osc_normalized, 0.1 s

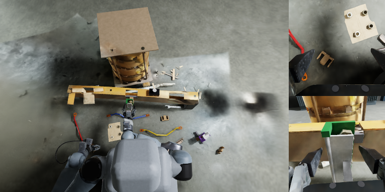R 457 83 323, 97 -2 -25, -2 -100 0, 72. L 155 378 234, 43 -6 -90, -15 -99 0, 101. Camera 57 -22 1546, 36 -2 -93, -2 -100 1

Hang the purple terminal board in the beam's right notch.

[-0.047, 0.012, 0.011, 0.002, 0.004, 0.109, -0.43, 0.000, 0.000, 0.000, 0.000, 0.000, 0.000, -1.00]
